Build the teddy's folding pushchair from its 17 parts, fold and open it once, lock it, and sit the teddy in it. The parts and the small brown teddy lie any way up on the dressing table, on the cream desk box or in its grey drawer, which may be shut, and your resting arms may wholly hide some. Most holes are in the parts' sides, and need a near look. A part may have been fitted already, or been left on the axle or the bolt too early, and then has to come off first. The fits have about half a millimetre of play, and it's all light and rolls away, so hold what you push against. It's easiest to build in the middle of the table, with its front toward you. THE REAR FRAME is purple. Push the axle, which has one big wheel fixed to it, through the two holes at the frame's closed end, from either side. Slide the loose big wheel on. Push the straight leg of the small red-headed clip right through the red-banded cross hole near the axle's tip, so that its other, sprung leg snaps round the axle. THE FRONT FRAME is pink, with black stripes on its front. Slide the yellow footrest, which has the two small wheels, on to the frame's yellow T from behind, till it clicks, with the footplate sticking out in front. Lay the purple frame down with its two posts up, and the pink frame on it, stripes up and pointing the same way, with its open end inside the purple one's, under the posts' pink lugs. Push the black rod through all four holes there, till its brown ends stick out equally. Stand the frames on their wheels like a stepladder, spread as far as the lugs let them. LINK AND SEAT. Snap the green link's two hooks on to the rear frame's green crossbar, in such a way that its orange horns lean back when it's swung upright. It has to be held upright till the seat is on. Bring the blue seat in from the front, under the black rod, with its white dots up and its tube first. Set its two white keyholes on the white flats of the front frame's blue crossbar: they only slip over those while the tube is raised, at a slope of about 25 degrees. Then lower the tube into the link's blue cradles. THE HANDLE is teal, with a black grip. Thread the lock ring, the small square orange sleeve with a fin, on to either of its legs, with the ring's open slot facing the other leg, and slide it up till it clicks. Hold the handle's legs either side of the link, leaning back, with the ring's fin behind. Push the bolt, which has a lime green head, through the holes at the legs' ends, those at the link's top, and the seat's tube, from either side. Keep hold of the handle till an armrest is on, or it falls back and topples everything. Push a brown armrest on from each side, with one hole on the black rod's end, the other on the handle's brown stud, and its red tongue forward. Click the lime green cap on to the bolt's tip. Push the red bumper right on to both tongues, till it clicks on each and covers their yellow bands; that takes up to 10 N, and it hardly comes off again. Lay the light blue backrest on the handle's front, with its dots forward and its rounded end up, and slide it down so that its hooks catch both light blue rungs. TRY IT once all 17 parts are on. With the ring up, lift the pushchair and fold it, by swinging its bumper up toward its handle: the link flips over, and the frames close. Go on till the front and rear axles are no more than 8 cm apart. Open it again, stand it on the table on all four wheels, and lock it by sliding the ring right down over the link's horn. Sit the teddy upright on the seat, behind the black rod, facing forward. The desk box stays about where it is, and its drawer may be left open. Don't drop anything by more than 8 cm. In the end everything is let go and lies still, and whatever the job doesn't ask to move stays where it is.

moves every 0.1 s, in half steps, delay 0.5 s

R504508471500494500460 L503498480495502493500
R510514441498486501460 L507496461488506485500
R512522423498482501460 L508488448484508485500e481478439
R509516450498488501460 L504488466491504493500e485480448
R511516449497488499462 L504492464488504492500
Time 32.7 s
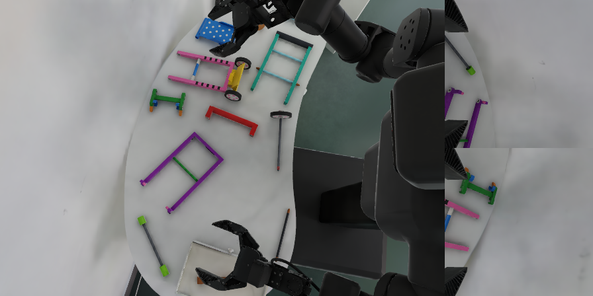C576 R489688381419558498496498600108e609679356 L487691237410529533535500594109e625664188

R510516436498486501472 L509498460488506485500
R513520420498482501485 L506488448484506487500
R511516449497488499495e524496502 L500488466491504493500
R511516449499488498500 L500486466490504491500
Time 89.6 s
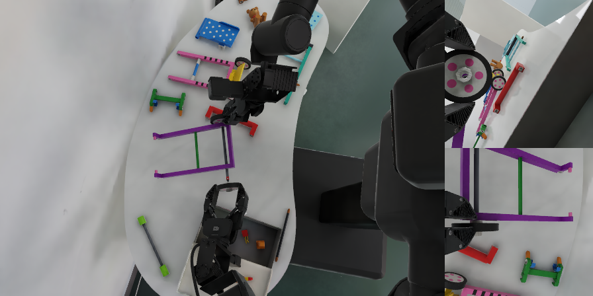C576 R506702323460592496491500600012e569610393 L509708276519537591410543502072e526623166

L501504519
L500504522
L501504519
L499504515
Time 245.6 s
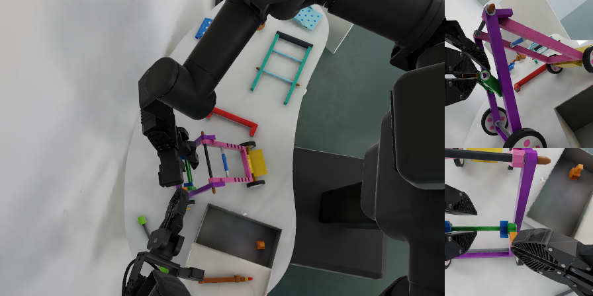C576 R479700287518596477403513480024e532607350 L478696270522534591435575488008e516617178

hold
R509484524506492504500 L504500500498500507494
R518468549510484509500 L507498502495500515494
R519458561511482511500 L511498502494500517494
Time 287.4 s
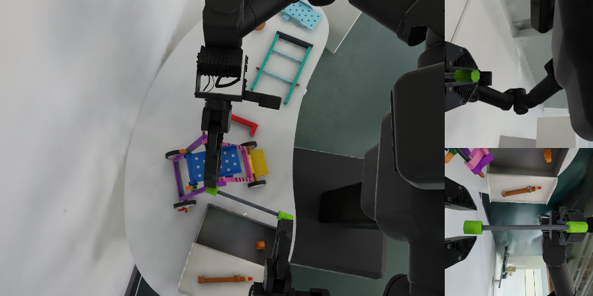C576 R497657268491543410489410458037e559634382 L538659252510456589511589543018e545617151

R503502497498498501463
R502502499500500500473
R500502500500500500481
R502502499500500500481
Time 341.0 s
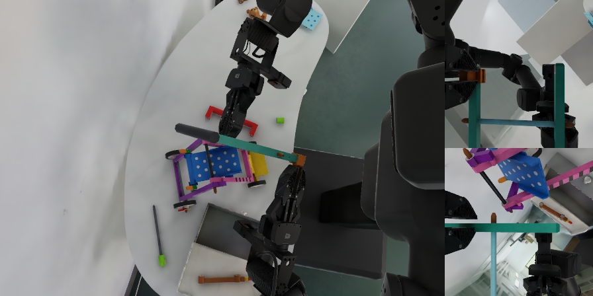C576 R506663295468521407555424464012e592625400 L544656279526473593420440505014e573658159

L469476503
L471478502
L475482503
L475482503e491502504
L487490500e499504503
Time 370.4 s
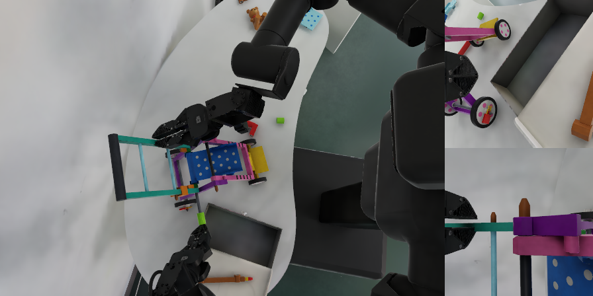C576 R462675297415550483520500402012e560637382 L492701245518581556408534481000e517573199

L501500497
L499498509
L497498514
L497500514
L497500514
L497500516
L499500509
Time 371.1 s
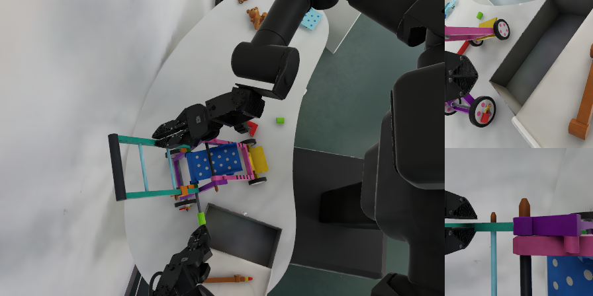C576 R462675297415550483520500402012e560637382 L492701245518581556408533481000e517573199

hold
hold
hold
hold
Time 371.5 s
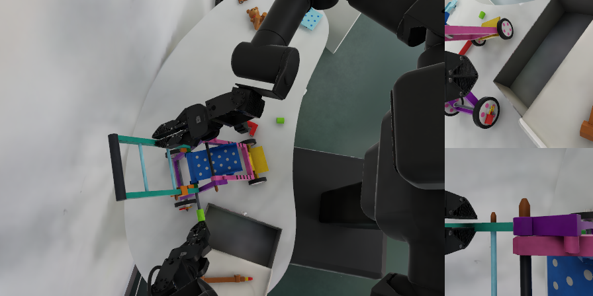C576 R462675297415550483520500402012e560637382 L491701248518581556408534481000e517573200

L500502496
L501502491
L500500500
L497500514
L495500521
L495500521
L495498521
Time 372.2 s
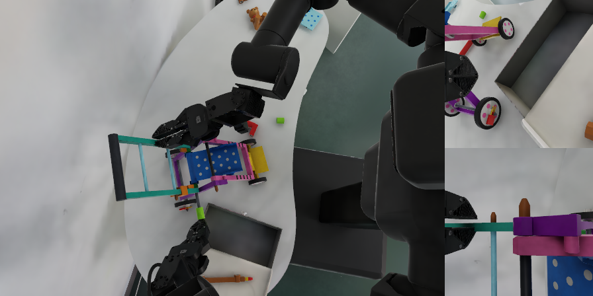C576 R462675297415550483520500402012e560637382 L491701249518581556408533481000e516573201

L496498523e498506494
L498500507e501506485
L500498496
L499498503
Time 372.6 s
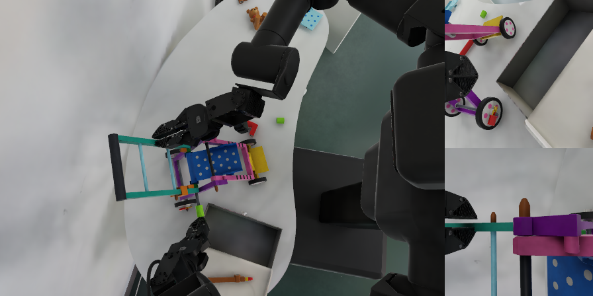C576 R462675297415550483520500402012e560637382 L491701251518581556408534481000e516573201

L497498514
L495498521
L496498523
L496500519
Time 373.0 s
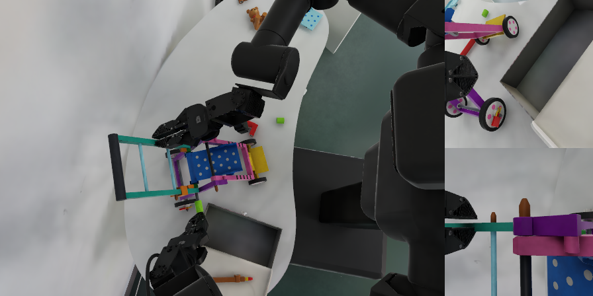C576 R462675297415550483520500402012e560637382 L490701253518581556408533481000e516574201

L497500514e498506494
L495500515e497508493
L496498519
L497498514
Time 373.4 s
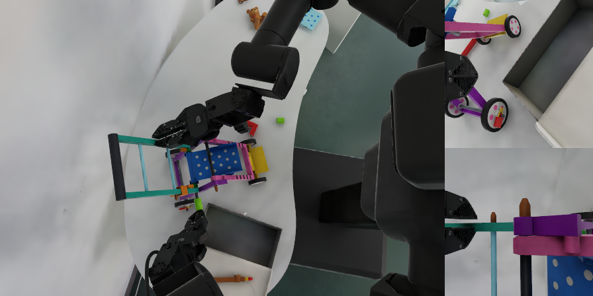C576 R462675297415550483520500402012e560637382 L490701255518581556408534481000e516574202

L500500504
L500498504
L500498504
L500498504
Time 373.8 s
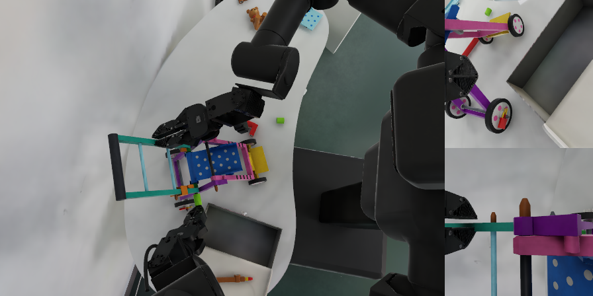C576 R462675297415550483520500402012e560637382 L489701258518581556408534481000e515575202

L500498504
L500498504
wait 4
L505498473
L513498444
L514502429
L513508437490484495530
L513510448483470494530
L516510451480466493525
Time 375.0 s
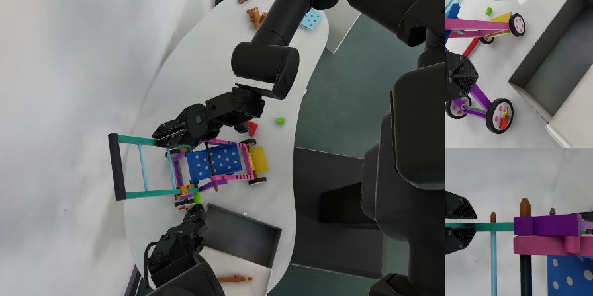C576 R462675297415550483520500402012e560637382 L489701259518581556408533481000e515575202

L516508451480466493509
L515508449480466493500
L516510451480468493500
L516510451480468493500
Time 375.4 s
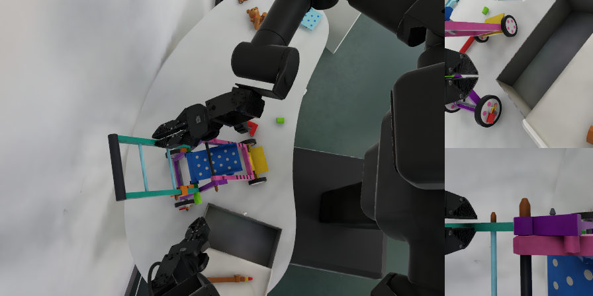C576 R462675297415550483520500402012e560637382 L491701249515582555410534474013e518573197

L518510451480466493500
L518508451480466493500e514486491
L518508451480466493500e512488491
L517508453483466494500
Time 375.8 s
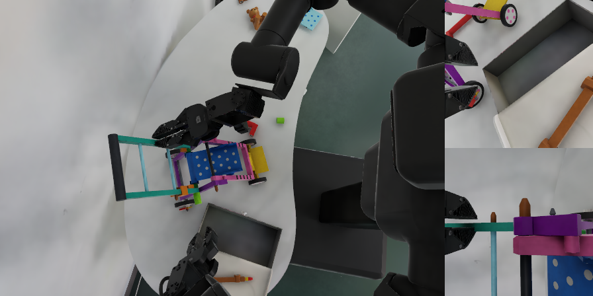C576 R462675297415550483520500402012e560637382 L492703241506588547421533448029e521568196

L518508452482468492500
L520508452482466492500
L517508453480466493500
L520510452480468493500
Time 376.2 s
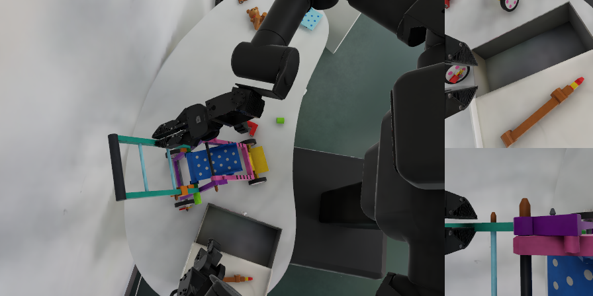C576 R462675297415550483520500402012e560637382 L495705232499594535438527426029e523565197

L518508452482468492500
L516504468489480493500
L513504472490484495500
L511506468487480494500e501502491
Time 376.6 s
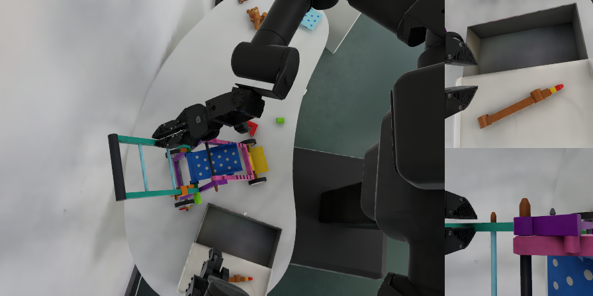C576 R462675297415550483520500402012e560637382 L497706224496597523460519410029e524564197

L514506469487480494500e500504489
L511504483494488496500
L510504486497490497500
L512504481494488496500
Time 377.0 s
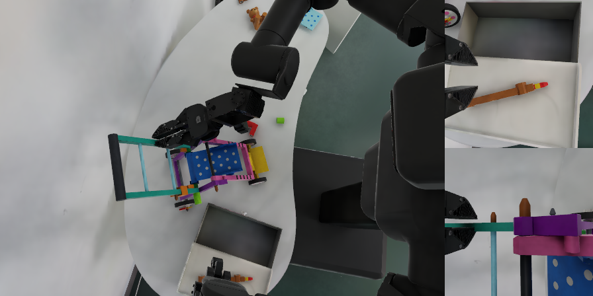C576 R462675297415550483520500402012e560637382 L499708218496599512479511403029e524563198

L513504478492488497500
L513504478492488495500
L513506478492488495500
L510504481494492496500
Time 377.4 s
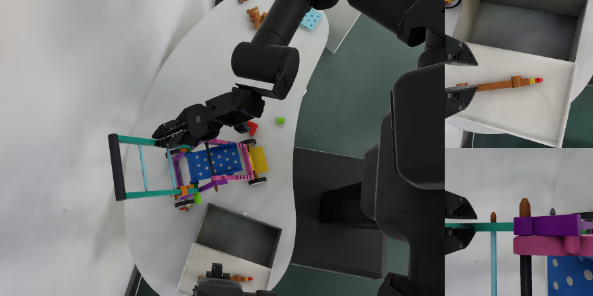C576 R462675297415550483520500402012e560637382 L499708214497600506490505401029e524564197

L508502488
L507502491
L507502491
L507502491
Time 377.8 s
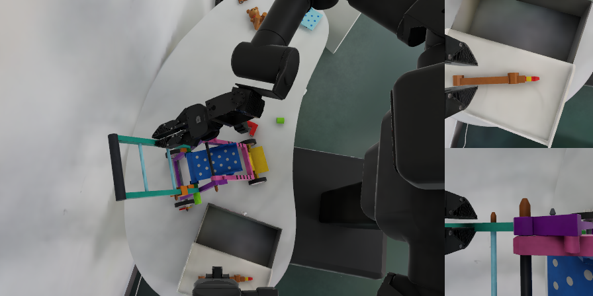C576 R462675297415550483520500402012e560637382 L500709211498600501499501400029e524564197

L505500492
L504500494
L503500497
hold
hold
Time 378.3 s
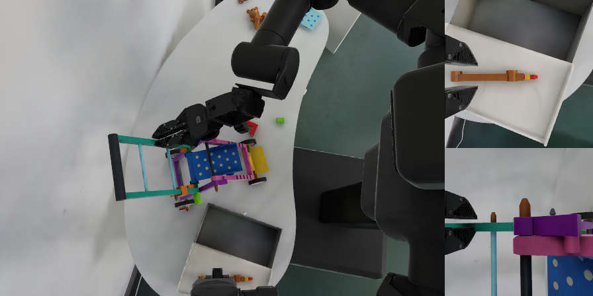C576 R462675297415550483520500402012e560637382 L501709210499600500502500400029e523564197

hold
L503518501
L501532502502498499500
L505534502
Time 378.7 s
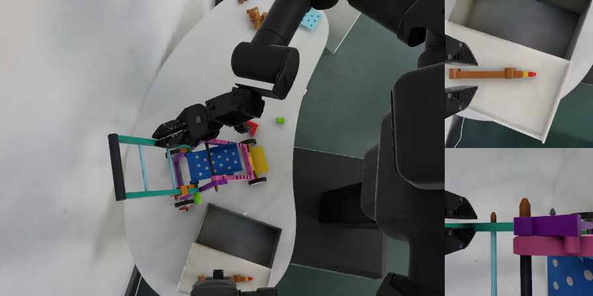C576 R462675297415550483520500402012e560637382 L501709209500600499502499400029e523565197

L501528502
L501522502
L499514503
L499510503
L497512503
L499516503
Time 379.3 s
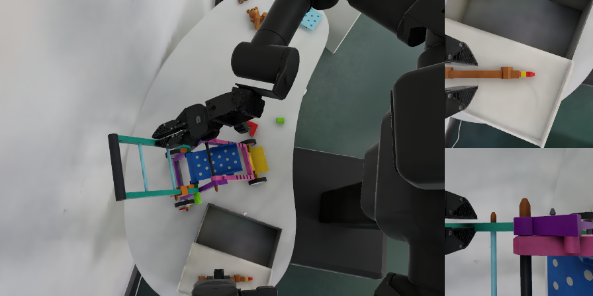C576 R462675297415550483520500402012e560637382 L502714209500600500503500400029e521568197

L499514503
L499512503
L497510503
L499506503502500499471
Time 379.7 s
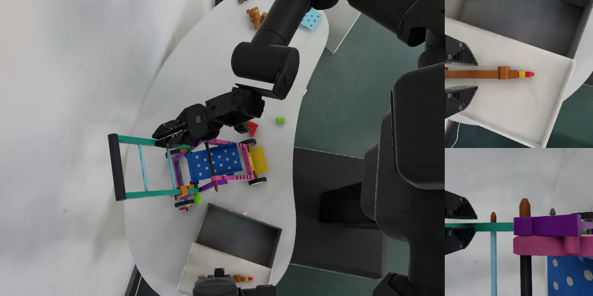C576 R462675297415550483520500402012e560637382 L502717209500600500503500400029e519571197

L499502503502500499471
L498500501500500500480
L498500501500500500490
L498500501500500500490
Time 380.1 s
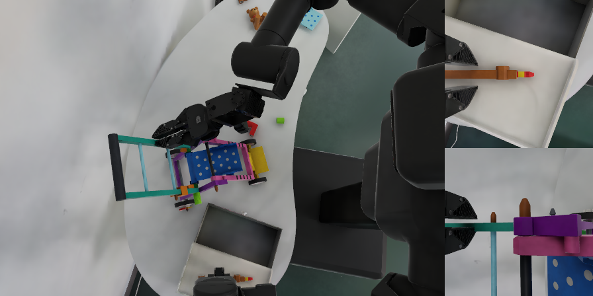C576 R462675297415550483520500402012e560637382 L502720209500600500503500400029e518573197

L498500501500500500489
hold
hold
hold
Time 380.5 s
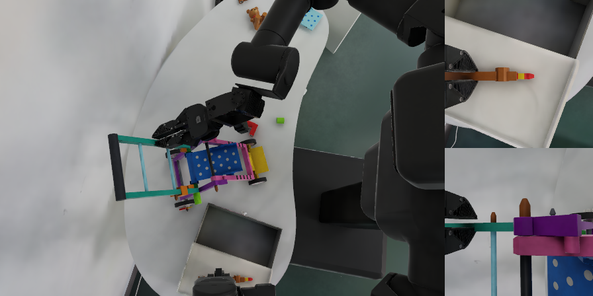C576 R462675297415550483520500402012e560637382 L502720210500600500503500400012e518572197

hold
L500466506
L498432511
L484420542501494502490
L475430569501490502490
L474438589501492502490
L472440590501492502490e515480507
L471440592501492502490e513486500
L470442595503492503490
L471442594503492503490
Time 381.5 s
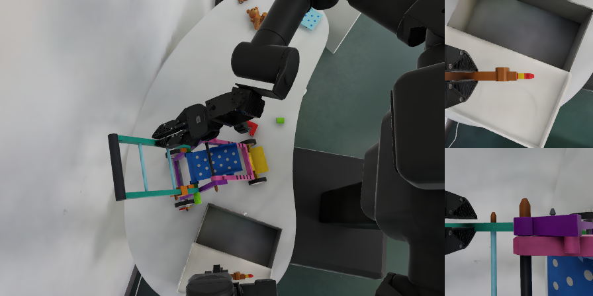C576 R462675297415550483520500402012e560637382 L501709215502600500507500400012e522565198

L473442592503492501490
L475452576501494502490e498502505
L480466555e493510492
L490480542502496499490
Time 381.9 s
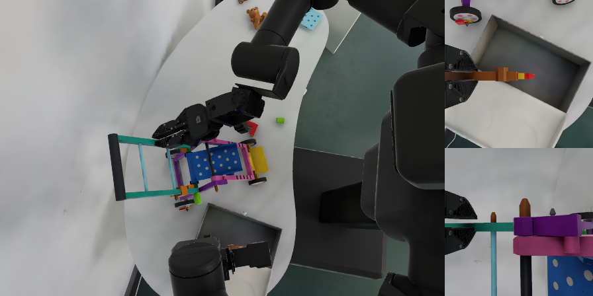C576 R462675297415550483520500402012e560637382 L497697233502600500514499401012e525561202

L492484535
L491488522
L494494519e492510490
L496498517e489514487
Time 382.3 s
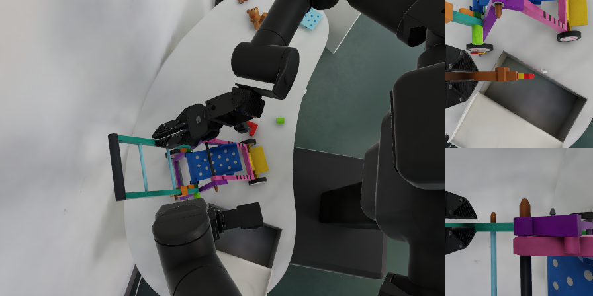C576 R462675297415550483520500402012e560637382 L492687248501600500519500402012e526559206

L496500519
L496498517
L497498514
L494498513e492510495
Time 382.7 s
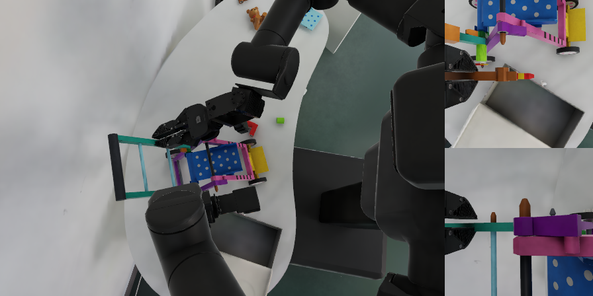C576 R462675297415550483520500402012e560637382 L491684255501600500521500402012e525560207

L495500510e492512490
L498500507
hold
hold
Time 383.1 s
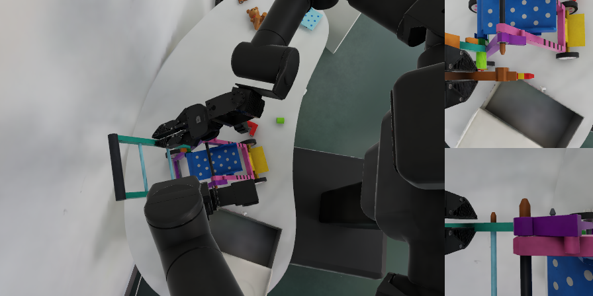C576 R462675297415550483520500402012e560637382 L490684258502600501521500402012e523562206

hold
R503498501500500504490
R504496500497498508490
R504500500
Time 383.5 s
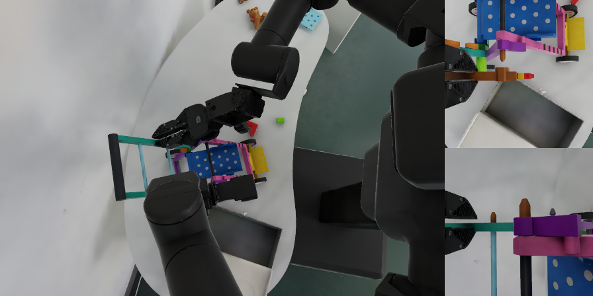C576 R462675297415550483520500402012e560637382 L490684260502600501521500402012e522563206

R503502503
hold
hold
hold
hold
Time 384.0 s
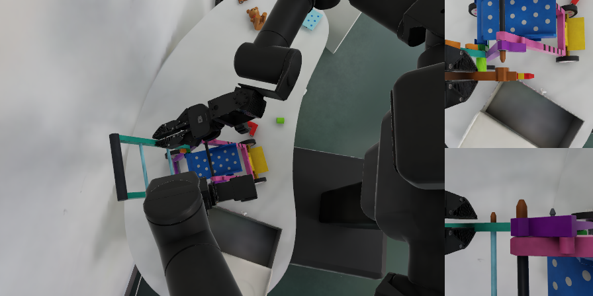C576 R462675297414547481521499402012e562637383 L489684260501600501521500402012e522563206

L501500502501498502490
L500498504500496504490
L501498504
hold
L498500507
L497498514
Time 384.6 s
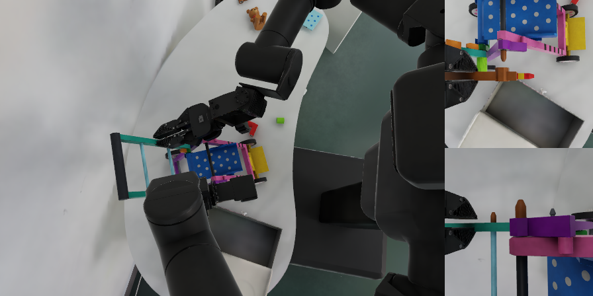C576 R463675297414547481521499402012e562638383 L489684260501600501521500402012e522563206

L496500512e492512495
L496502512e490516491
L497502514
L496502512
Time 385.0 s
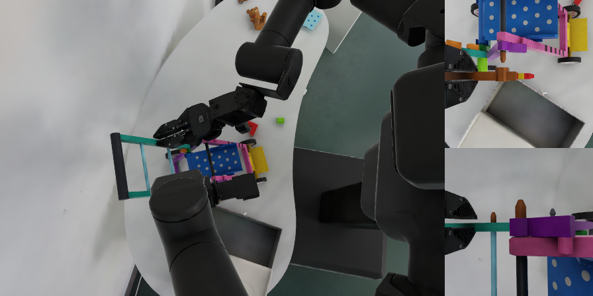C576 R463675297414547481521499402012e562638383 L490683260500600500522500402012e522563206

L498502505
hold
hold
hold
